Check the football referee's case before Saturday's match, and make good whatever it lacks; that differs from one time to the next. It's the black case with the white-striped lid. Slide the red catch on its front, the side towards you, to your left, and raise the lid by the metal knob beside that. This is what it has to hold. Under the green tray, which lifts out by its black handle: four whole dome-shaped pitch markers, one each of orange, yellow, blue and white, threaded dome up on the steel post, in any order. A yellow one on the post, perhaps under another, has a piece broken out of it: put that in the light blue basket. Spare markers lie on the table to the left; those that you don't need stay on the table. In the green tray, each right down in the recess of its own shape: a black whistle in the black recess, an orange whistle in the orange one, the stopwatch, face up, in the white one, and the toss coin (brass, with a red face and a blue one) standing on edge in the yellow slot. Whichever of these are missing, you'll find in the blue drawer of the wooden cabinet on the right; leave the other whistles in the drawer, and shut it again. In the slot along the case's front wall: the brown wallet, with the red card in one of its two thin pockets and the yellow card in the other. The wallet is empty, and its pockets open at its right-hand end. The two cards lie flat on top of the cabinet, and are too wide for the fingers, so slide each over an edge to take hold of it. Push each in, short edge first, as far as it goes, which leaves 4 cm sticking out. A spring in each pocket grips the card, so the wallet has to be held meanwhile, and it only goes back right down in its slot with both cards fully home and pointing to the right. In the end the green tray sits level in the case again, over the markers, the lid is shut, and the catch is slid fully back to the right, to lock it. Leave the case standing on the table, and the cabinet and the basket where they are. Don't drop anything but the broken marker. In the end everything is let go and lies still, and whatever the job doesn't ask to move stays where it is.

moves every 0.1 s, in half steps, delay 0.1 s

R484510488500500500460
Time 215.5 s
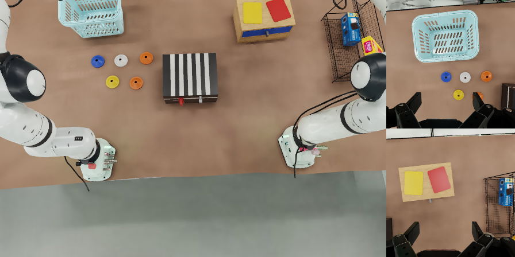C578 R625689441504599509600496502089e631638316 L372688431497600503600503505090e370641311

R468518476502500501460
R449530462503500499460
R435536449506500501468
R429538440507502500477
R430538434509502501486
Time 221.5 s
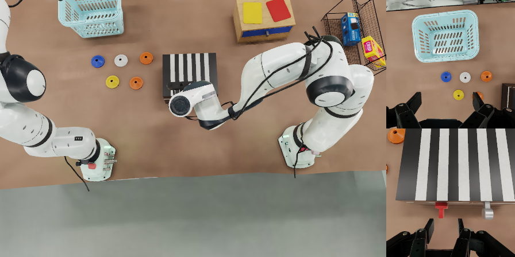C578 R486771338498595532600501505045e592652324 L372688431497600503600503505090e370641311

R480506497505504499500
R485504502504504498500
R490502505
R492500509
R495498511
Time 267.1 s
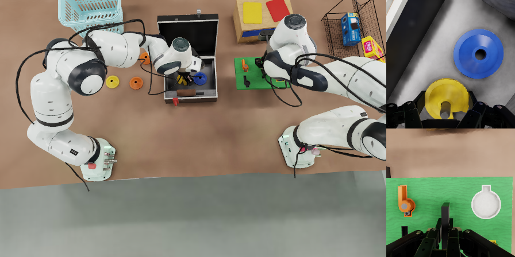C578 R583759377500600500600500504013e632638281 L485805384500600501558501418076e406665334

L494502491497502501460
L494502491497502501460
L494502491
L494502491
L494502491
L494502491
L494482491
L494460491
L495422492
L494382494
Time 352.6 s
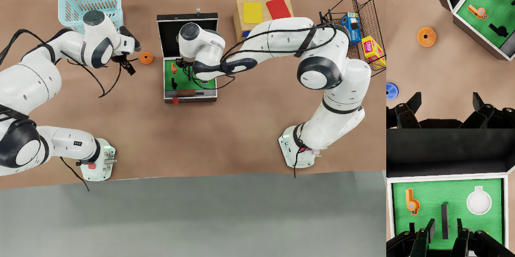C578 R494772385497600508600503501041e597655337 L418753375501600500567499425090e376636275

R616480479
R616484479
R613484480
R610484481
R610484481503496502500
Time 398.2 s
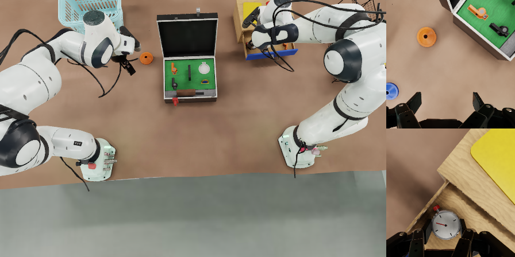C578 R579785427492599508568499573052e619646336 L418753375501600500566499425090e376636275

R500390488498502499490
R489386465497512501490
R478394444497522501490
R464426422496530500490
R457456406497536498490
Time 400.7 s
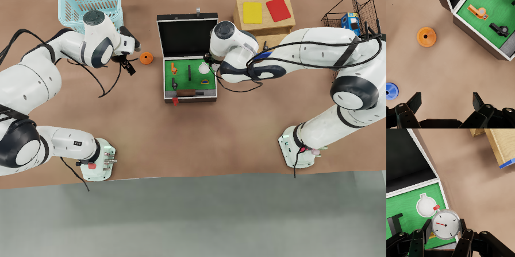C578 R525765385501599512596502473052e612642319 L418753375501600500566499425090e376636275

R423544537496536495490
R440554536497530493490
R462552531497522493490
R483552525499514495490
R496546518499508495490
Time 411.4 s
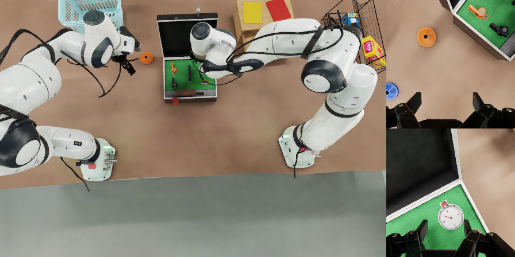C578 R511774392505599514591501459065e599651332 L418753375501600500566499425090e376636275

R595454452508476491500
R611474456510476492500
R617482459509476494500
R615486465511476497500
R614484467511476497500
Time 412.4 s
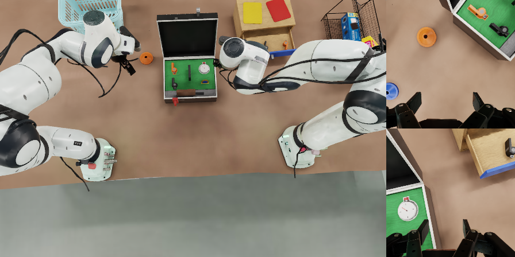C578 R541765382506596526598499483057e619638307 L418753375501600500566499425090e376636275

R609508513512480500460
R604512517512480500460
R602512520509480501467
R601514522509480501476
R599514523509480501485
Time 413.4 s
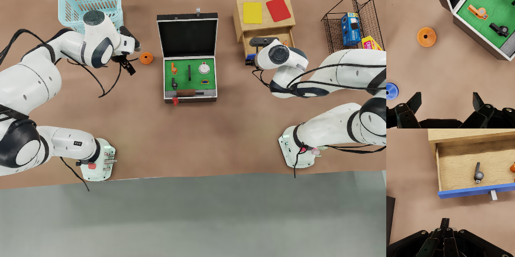C578 R576770391499593537600500502000e630636296 L418753375501600500566499425090e376636275

R594520522509482501500
R575540523507484500500
R556560520504488500500
R527574517501492503500
R502582515497496505500e486514646
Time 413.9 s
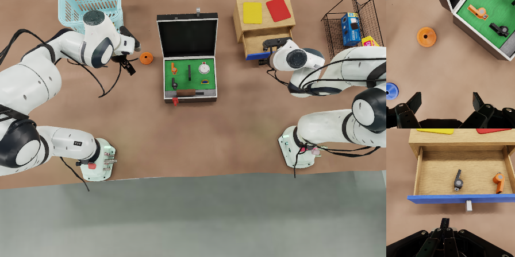C578 R592775395498590544599497511000e628636299 L418753375501600500566499425090e376636275

R484564537495498509500e507516642
R473546559495500509500e519518631
R472532581495502509500
R476524589495502504500
R478520590
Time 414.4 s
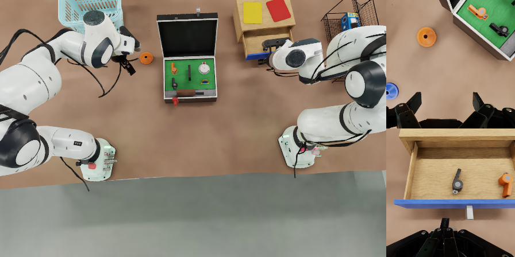C578 R592781402496590543599499512000e627638315 L418753375501600500566499425090e376636275

R481518589
R482518590
R483516593
R485516594
R484516596
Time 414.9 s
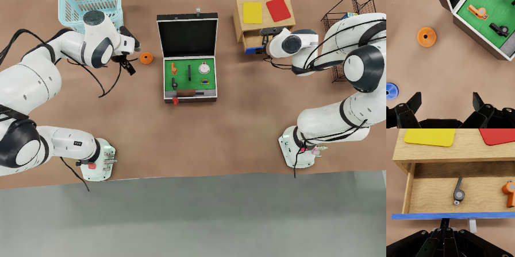C578 R590782416496590543599500511000e629641326 L418753375501600500566499425090e376636275

R485516594
R485516589
R487516572
R488516563
R488514554
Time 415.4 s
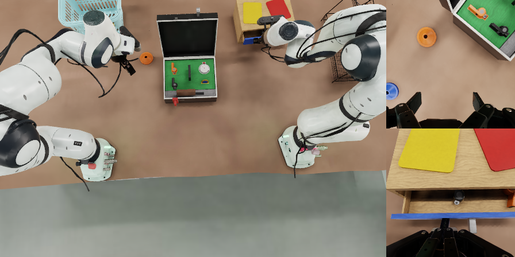C578 R588782430496590543599500511000e630645335 L418753375501600500566499425090e376636275

R490512548
R492510540
R493510535
R492510533
R494510529
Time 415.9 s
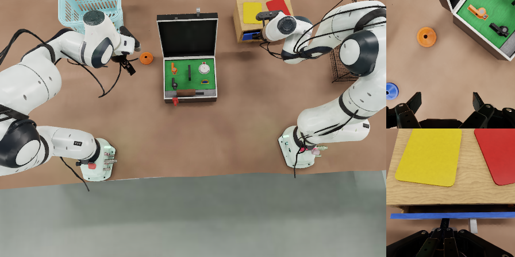C578 R587783436496590543599499511000e631647339 L418753375501600500566499425090e376636275

R494510529
R494510529
R493510526
R494510522
R495510516
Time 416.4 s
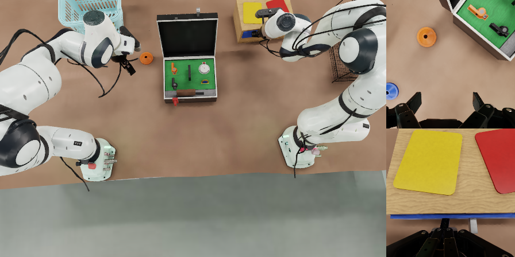C578 R587783440496590543599499511000e631648341 L418753375501600500566499425090e376636275

R497508512
R496508510
R496508510
R498508508
R499506506
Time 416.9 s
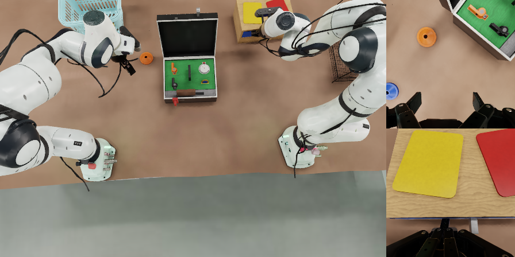C578 R586783441496590542599499512000e632649343 L418753375501600500566499425090e376636275

R500504504
R500500504
R500498504
R500496504
R500496504
R500496504
R500496504
R500496504
R500496504
R500496504
R503486488 L519502495499504502460
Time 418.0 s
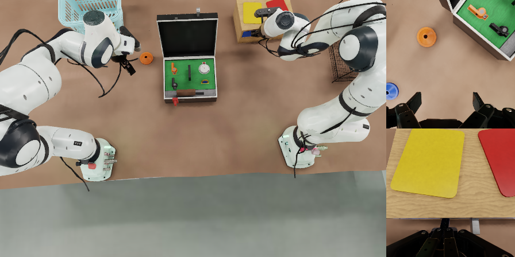C578 R586784441495591541599500512000e632649344 L418753375501600500566499425090e376636275

R504474470 L538504488500510504460
R505454461497488501536 L565508481499518506460
R506452459498484499536 L558506486500514504460
R510440452495476497533 L569506486500518504460
R516450451496478495524 L549502497500510504469
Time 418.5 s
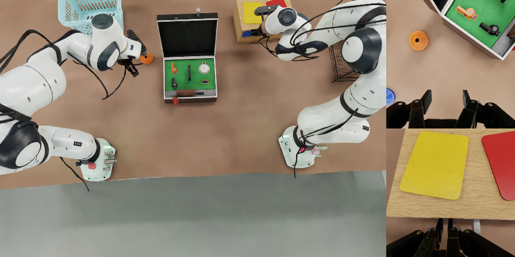C578 R585780440493592540599501516017e633648341 L425754372499600499561500421055e377636276

R518448448494474494516 L561504495499514506478
R523462446494476494507 L545502499500510504487
R526460446492472490500 L560504494499514506500
R527474444493476489500 L546502498499508506500
R531470446491472488500 L561504493499514506500
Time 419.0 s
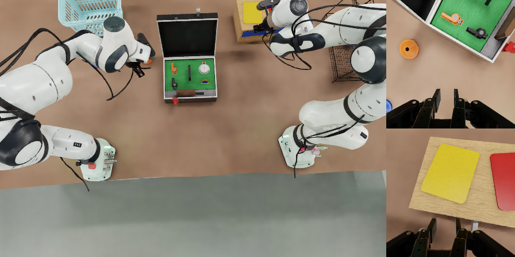C578 R584769439484592535595504532037e634643332 L433755370498600499554500416029e378636279

R530482448492476486500 L547502496499508506500
R533474450491470485500 L559504492498512508500
R534484453493476484500 L545502495500508507500
R533478466493468481500 L560502490499512509500
R531472479491462480500 L572504485499516509500
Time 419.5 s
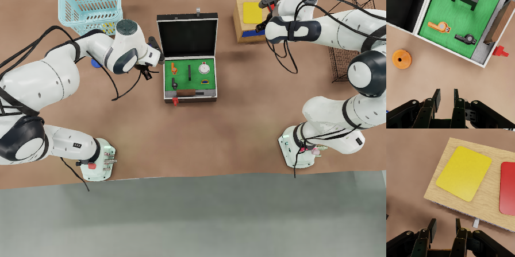C578 R583762434478594528587506548037e630640323 L442756368497600499546500411029e380636283

R527476502489456479500 L587506480496520510500
R523482524486454480500 L595508478496522510500
R519496546485452482500 L598508478495522511500
R509512562484452488500 L597508479495522511500
R498526572481454493500 L599508481495522511500
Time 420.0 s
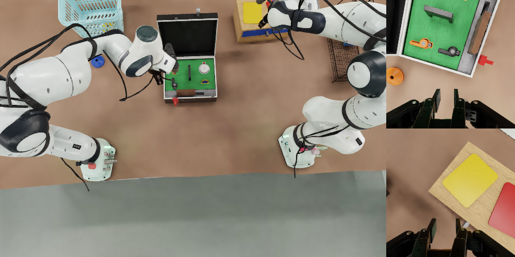C578 R585754438485597518569497573037e631641325 L456758363493600499532501405029e384637290

R487536574480454495500 L599510481495522511500
R482538576480452490500e553586640 L599510481495522511500
R478536578484450488500e524590630 L599510481496522510500
R477530580486448484500 L599512483496522510500
R479526581490448482500 L599514483496520510500
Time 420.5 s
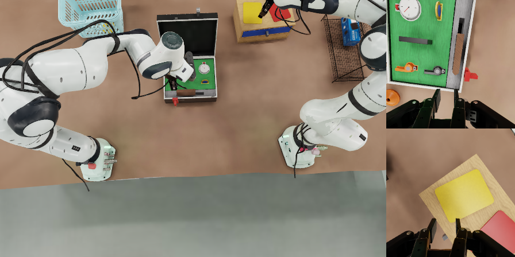C578 R583755453486599505543502590037e644653347 L473760358490599499516501401029e389640301

R479524584491448480500 L588532486498518511500
R483524586493448481500 L577550489498514511500
R483528586494454482500 L551560496498508508500
R483532581495464485500 L532558501499502506500
R486532569496474488500 L516548508
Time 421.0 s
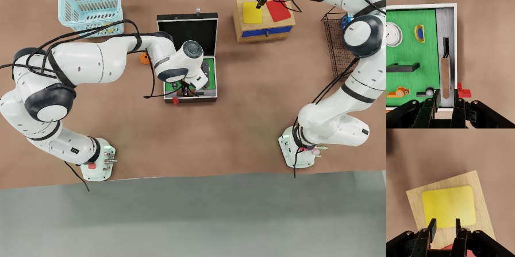C578 R581756467494600497513503599037e640667363 L486767354486599499504499400029e397645311

R488532558497484489500 L513528513
R491528549499490490500 L513512513
R492524540501494491500 L513502513506498501500
R493518531501496491500 L513498513506498501500
R494516525501498491500 L513498510506498501500
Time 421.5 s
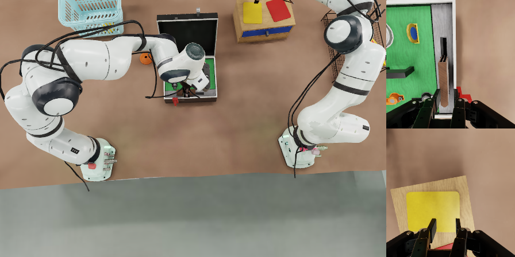C578 R579759477496600495504505600037e634680371 L486772354485599497503497400029e399648316

R494516522502498492500 L510500506
R495516520504498490500 L507502504
R495516520504498490500
R496516518502498489500
R494514513502498489500
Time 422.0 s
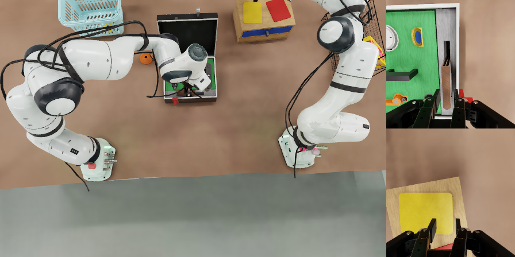C578 R579761480495600494504506600037e631685374 L488772355485599499504500400029e400649316

R495512509504498490500 L496498500
R495510504504498490500 L497498498
R497508501504498490500 L497496498
R497508501504498490500 L497496498
R497508498502498489500 L497498498
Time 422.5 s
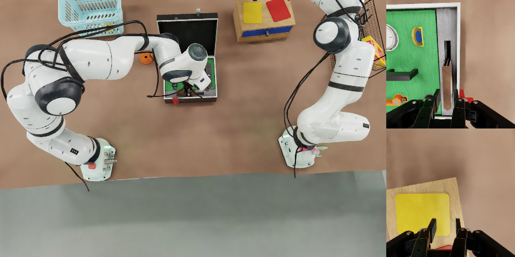C578 R578761482495600494504506600037e629687375 L488772356485599499505500400029e400649316

R497508498504498490500 L497498498
R497504498501500494500
hold
R504498500
R506498501
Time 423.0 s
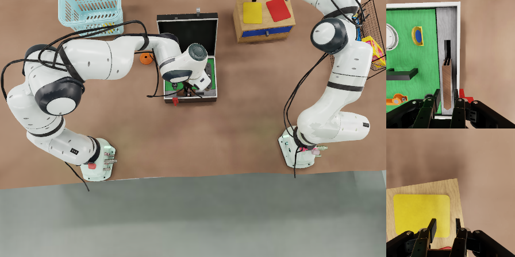C578 R577763482500600495502505600037e627688375 L488772356484599499505500400029e400649316

R503498499
hold
hold
hold
hold
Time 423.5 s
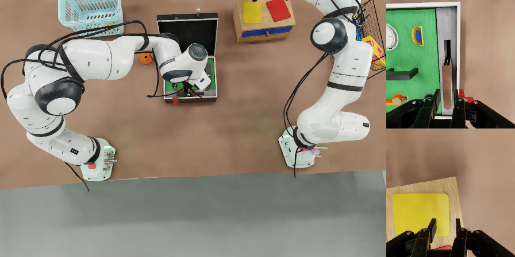C578 R578763482500600496503504600037e627688375 L488772356484599499505500400029e400649316

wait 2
R498508496
R499520495
R497530493
R497538493
R498540499
R498540503
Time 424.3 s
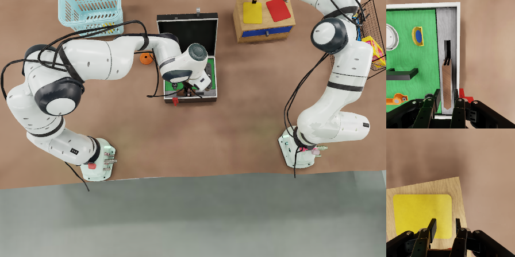C578 R578765480500600494504506600037e627688375 L488771356484599499504500400029e400649316

R499538506
R499536509
R498534511
R498532511
R498526511
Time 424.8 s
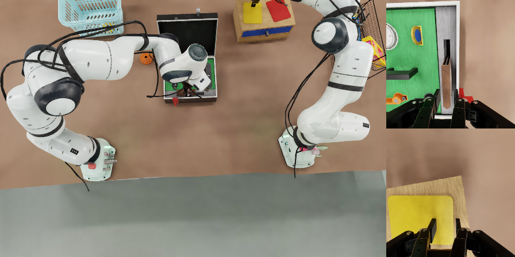C578 R578770480501600493504507600037e628688375 L487771355484599499504500400029e400649316

R498520511
R498516503
R497512493
R498510485
R501506475
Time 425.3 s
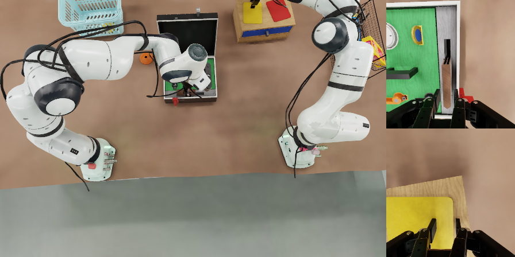C578 R578772479500600494504506600037e629688375 L487771356484599499504500400029e400649316

R502506466504502500500
R504506463
R506506459
R507506455502502501500
R507506455
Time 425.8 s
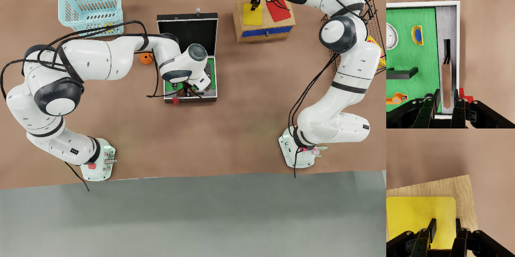C578 R578772475500600495505505600037e633683373 L487771356484599499504500400029e400649316

R507506455502504501500
R505506454
R505506454
R504506451501504503500
R504506451
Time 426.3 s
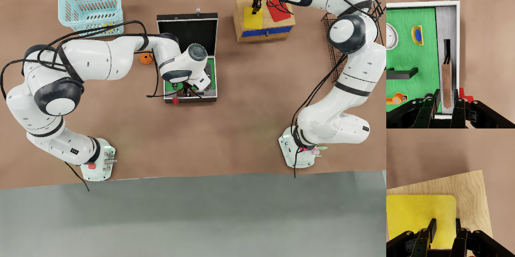C578 R579772470501600496507504600037e637677370 L487771356484599499504500400029e400649316

R502506450
R502506450501504503500
R501506452
R501506452500504504500
R501506461
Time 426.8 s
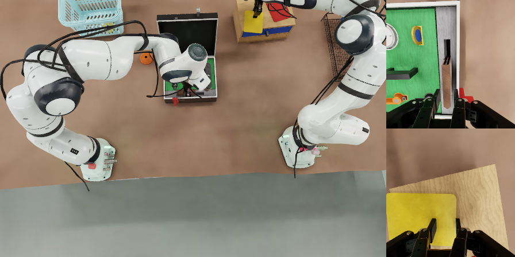C578 R581772464501600496509504599037e639672367 L487771356484599499504500400029e400649316

R499506471e504474482
R496506479e499480486
R495506485
R495484492
R497462498
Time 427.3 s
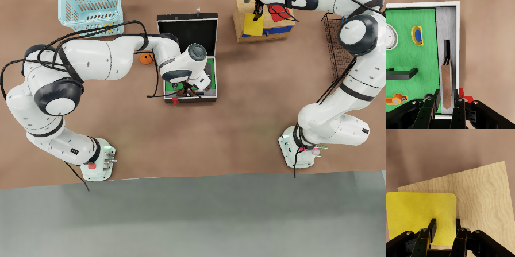C578 R581772460501600495511505599037e640669365 L487771355484599499504500400029e400649316

R507438511501496503500
R518418525502492501500
R539430540500482500500
R554452554499472502500
R565476563498466503500
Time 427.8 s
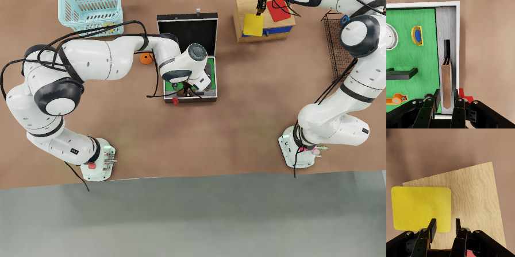C578 R584763463501600497508503600037e640667363 L487771355484599499504500400029e400649316

R569494571497464505500
R568506577497464505500
R563510578497464505500
R544510562498472503500
R537510558498476503500
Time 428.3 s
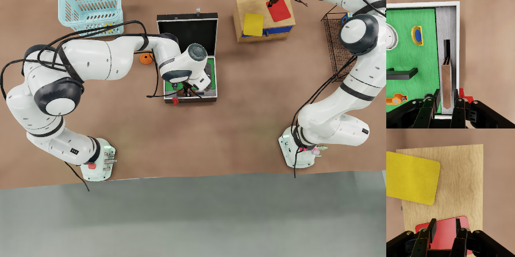C578 R597761473502600496489504599037e642671366 L487771355484599499504500400029e400649316

R531508552498478503500
R531506549499478502500
R528504545499480502500
R518506536497484501500
R515506533497486501500
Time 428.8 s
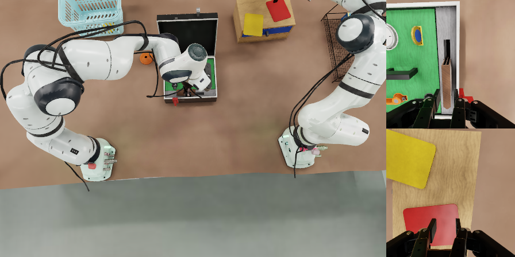C578 R604761480501600496478504598037e643677369 L487771355484599499504500400029e400649316

R512506531498488499500
R515506530500488500500
R516506528500488500500
R518508528499488502500
R519508526497488501500
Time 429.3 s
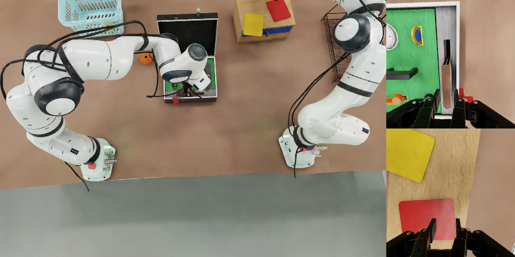C578 R606761483501600496474504596037e642680371 L487771355484599499504500400029e400649316

R514508523498490499500
R509508520498492499500
R504508516500494500500
R503506514
R504506512
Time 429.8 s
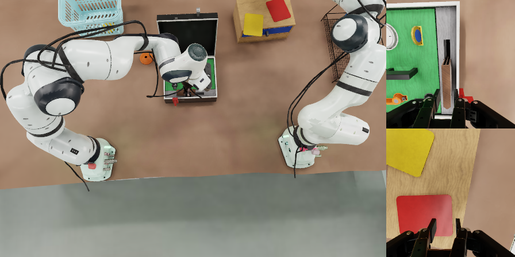C578 R608762484501600496471504596037e642682372 L487771355484599499504500400029e400649316

R504506512
R503506511
R502504508
R501502505
hold
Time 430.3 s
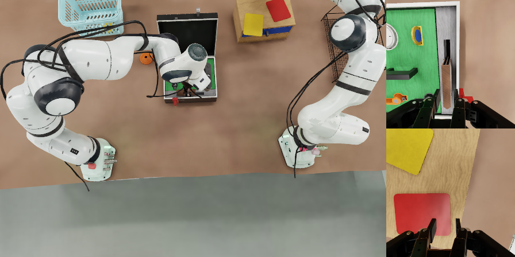C578 R608763486501600496469504595037e641684373 L487771355484599499504500400029e400649316

hold
hold
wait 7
R499510495
R499520495
R497532493
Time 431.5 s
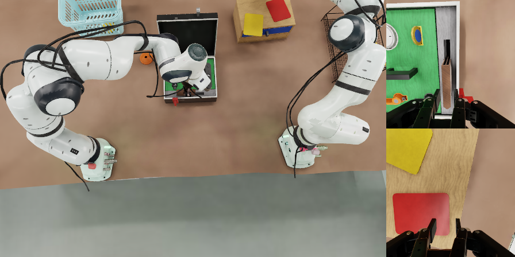C578 R608763486501600496469504595037e641685373 L487771355484599499504500400029e400649316

R499538495
R498540499
R495540504
R496536507
R498532508
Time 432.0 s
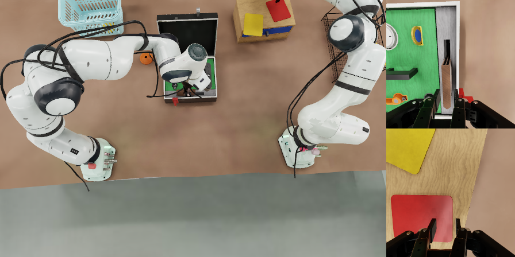C578 R608768484503600494468507594037e641685374 L487771355484599499504500400029e400649316

R498530508
R498528508
R498522508
R498516508503504502500
R498510499503504502500
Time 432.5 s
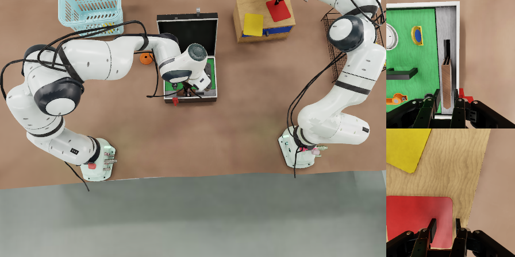C578 R608772484503600494467507594037e642686374 L487771355484599499504500400029e400649316

R501508491505504503500
R504508482505508503500
R509506473505514503500
R513506463503520502500
R513506456502524501500
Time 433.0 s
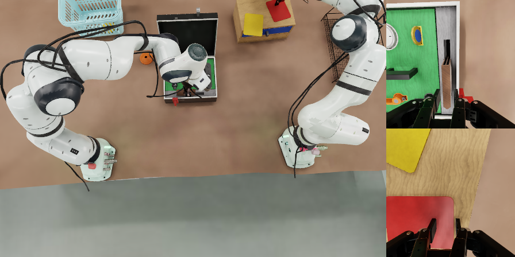C578 R609772483502600495469505595037e644684373 L487771355484599499504500400029e400649316

R510506452501524503500
R508506449501526503500
R506506448501526503500
R506506448501528503500
R506506445500528504500
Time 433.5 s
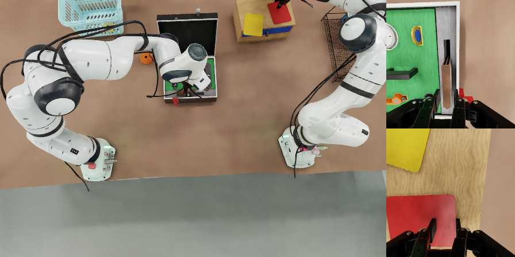C578 R612772478503600495481505598037e648679369 L487771355484599499504500400029e400649316

R506506445500528504500
R506506445501526505500
R506506445502526504500
R506506445502528504500
R504506444501528503500
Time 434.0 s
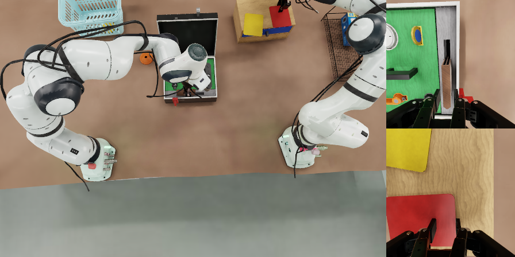C578 R614772472502600495495505600037e651673365 L487771355484599499504500400029e400649316

R504506444500528504500
R504506444500526504500
R501506456501520503500e504460467
R498506466501514503500e500468474
R495506474501510503500
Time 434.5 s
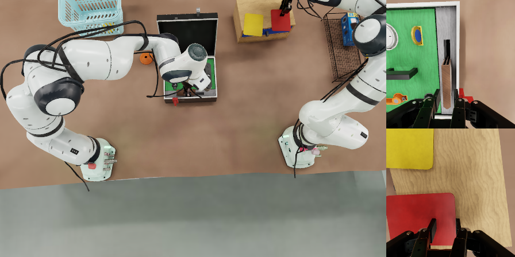C578 R616772467501600495506505600037e652668361 L487771355484599499504500400029e400649316

R494506480502510504500
R494492487502508504500
R495478490502508504500
R494456494501506503500
R496438502503506502500
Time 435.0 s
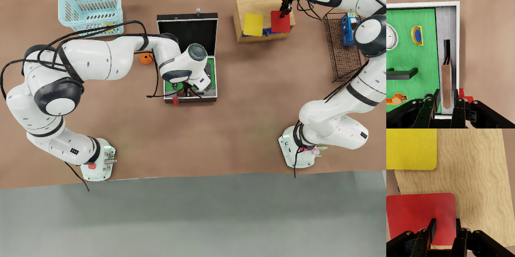C578 R616772465500600494508505599037e652666359 L487771355484599499504500400029e400649316

R498432503
R499434502
R498450499
R497468498
R495482497
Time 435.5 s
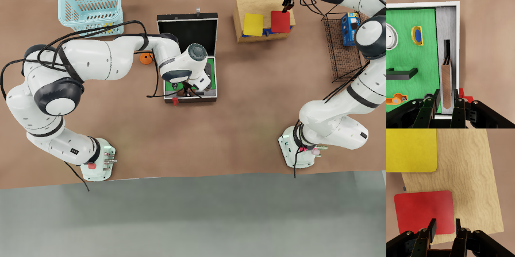C578 R617763466501600497510503599037e650662357 L487771355484599499504500400029e400649316

R495488497
R495488497
R494488499
R496492500
R497496501
